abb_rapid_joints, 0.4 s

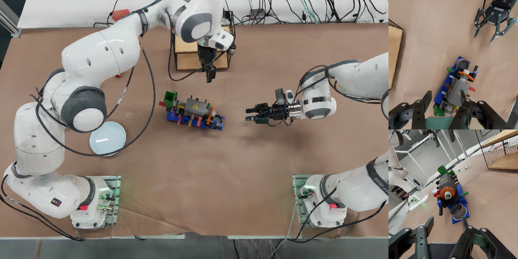R joints 21 14 -5 -153 104 112 -133, 341 -201 120, 6 94 -33, 82 -24 -52, 60. L joints -29 42 -26 -63 7 95 21, 464 -7 266, -20 0 -98, -93 -31 19, 59. Camera -57 34 1055, 33 2 -94, -1 -100 -2
T_ROB_R: MoveAbsJ [20.9,14.1,-4.7,-152.7,104.4,111.7,-132.7], vmax, fine, tool0;
T_ROB_R: g_MoveTo 60.5;
T_ROB_L: MoveAbsJ [-29.3,41.7,-26.1,-63.1,7.2,94.9,21.3], vmax, fine, tool0;
T_ROB_L: g_MoveTo 59.4;

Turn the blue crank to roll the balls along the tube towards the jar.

T_ROB_R: MoveAbsJ [19.7,7.9,-6.2,-156.1,99.4,111.8,-128.6], vmax, fine, tool0;
T_ROB_R: g_MoveTo 60.3;
T_ROB_L: g_MoveTo 59.5;
